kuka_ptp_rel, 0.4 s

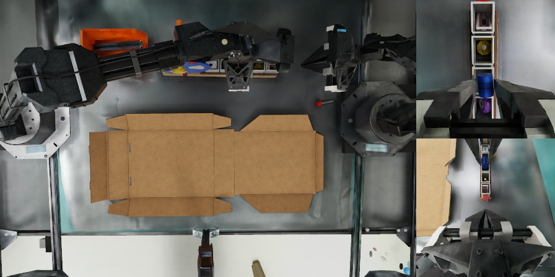R joints -62 -20 67 64 40 -112, 139 -260 76, 1 65 -76, 100 -1 0, 0. L joints 15 40 -29 -3 66 16, 139 -93 84, 0 -23 -97, -100 2 0, 18. Camera -22 5 864, -3 -1 -100, 0 -100 1

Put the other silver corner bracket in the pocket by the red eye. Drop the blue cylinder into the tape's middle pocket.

L: PTP_REL {A1 0.04, A2 -0.11, A3 0.21, A4 -0.01, A5 -0.13, A6 0.05}
L: GRIP(0.0)
